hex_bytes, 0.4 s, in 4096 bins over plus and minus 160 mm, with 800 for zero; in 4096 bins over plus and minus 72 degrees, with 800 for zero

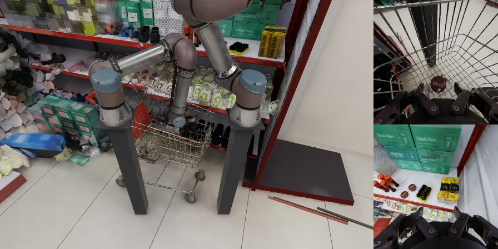R 433 206 1177, 8 87 49, 99 0 -17, 87. L 42 990 1026, 28 89 -37, -80 0 -60, 87. Camera 492, 0 64 77, 100 -1 0

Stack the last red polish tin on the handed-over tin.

80080080080080080000076C802A21800800800012
